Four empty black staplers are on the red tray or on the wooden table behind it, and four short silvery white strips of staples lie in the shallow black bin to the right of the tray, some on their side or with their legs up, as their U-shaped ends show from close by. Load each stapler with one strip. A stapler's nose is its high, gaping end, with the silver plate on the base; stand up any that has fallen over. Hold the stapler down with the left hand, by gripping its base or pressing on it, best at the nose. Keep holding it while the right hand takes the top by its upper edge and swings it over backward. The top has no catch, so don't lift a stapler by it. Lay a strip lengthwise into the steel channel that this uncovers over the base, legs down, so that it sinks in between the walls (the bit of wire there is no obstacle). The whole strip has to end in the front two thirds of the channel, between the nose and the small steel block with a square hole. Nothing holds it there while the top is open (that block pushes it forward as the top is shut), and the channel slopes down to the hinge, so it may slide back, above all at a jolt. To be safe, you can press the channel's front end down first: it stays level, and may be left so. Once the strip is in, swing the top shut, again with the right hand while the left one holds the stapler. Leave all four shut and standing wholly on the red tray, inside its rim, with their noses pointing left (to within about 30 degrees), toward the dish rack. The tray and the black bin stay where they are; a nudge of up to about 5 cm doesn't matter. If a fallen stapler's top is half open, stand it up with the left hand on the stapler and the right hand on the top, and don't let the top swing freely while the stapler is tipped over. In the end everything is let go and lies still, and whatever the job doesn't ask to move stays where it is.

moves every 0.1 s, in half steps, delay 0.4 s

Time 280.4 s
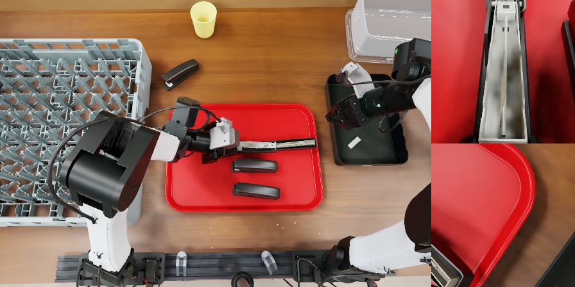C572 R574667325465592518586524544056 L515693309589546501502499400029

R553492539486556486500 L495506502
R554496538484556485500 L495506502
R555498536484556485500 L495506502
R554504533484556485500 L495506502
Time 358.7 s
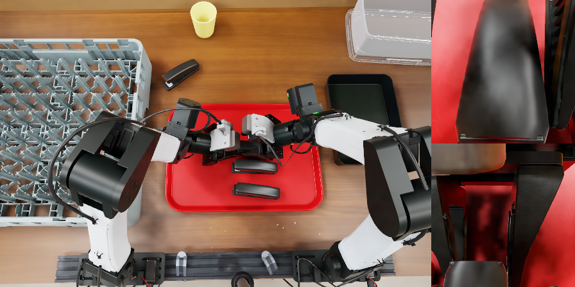C572 R516685309422563498501505600052 L515693308589545499500498400029

R534418513516500502500 L497502501500496504517
R528436511516500504500
R526458504510500502500
R526468499506500500500 L482476508506498500500
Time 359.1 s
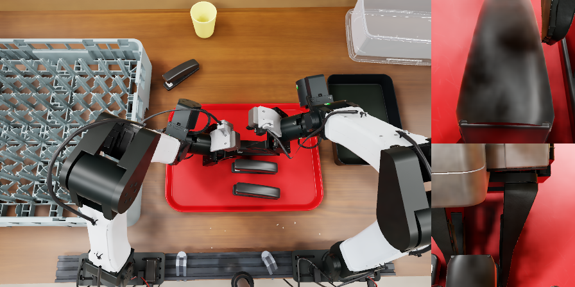C572 R520676311422563500503503600052 L515693308589546501501499400046

R523466502508500501500 L466452517511496498500
R520464503510500502500 L456432526519496496500
R525462503508502501500 L457412539517492500500
R528462500508502501500 L465394549518490505500
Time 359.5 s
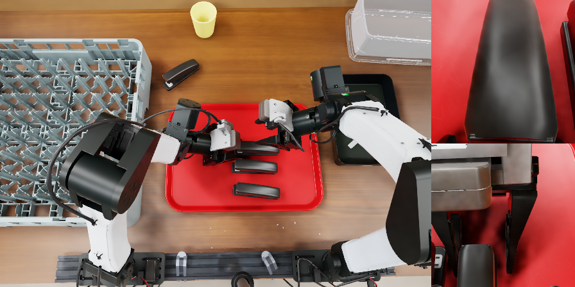C572 R524669311422563501503502600052 L514693307588548501502498400047

R530462501508502501500 L475378567519488505500
R531466497510500502500 L479366595521486506500
R523472500510500502500 L491380591525490497500
R522474500511500500500 L487392596524488498500
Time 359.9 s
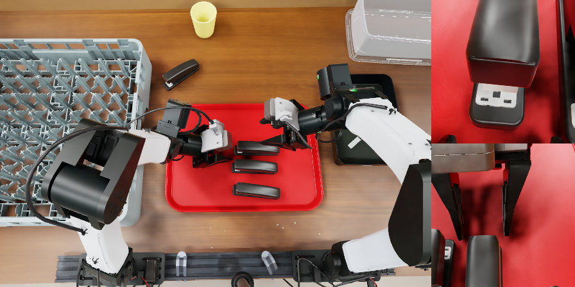C572 R526667310422563500504504600052 L505692305582557501508491401047

R525474497511500500500 L477400594518486503500
R525476497510500502500 L480402593519488501500
R526476499511500500500 L474406602520488503510
R525476497510498502500 L469414599514486508510
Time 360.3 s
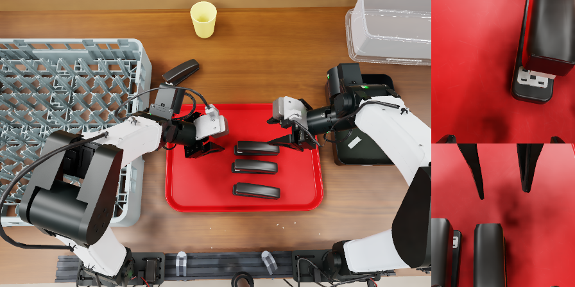C572 R530665309422563500504504600052 L500685312574567506517490402047

R523476496510498502500 L470422598515486506505
R525476497511498500494 L466430601514484508500
R523478496511498500494 L462434601511484511500
R522478498511500500500 L466434596512484509500
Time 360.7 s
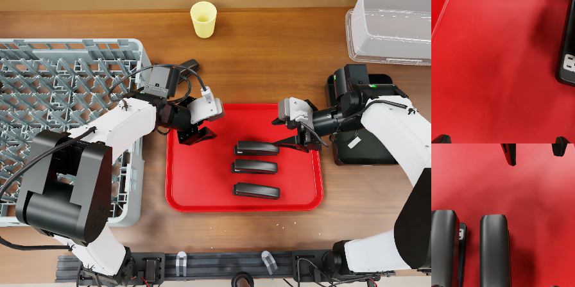C572 R533664308422562500504505600052 L493679324563577510527490404056

R523478496511498500500 L462432601512482509500
R524478494511498500500 L460434600510480512500
R520478497511498500500 L467436592512482507500
R521480495511498500500 L465436592512480509500
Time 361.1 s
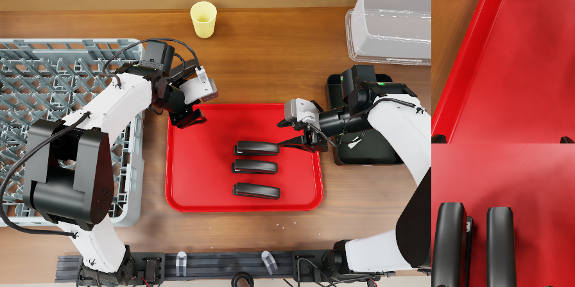C572 R535663307422562499503505600047 L486678332553584512535491407056

R524478494511498500500 L461436592509478510500
R526480493511498500500 L458436600510476512500
R526480493511496498500 L457438597511476511500
R519482494511498498500 L472442575514482503500
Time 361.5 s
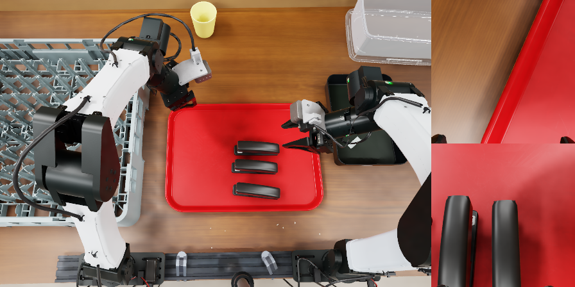C572 R538662306422562498502505600047 L479676341540591511543492410056

R517482496510498497500 L476442570515484501500
R514484492507498498500 L479440562513486501500
R513484494508498497500 L485442563516486497500
R513486494508498497500 L484446558517486496500
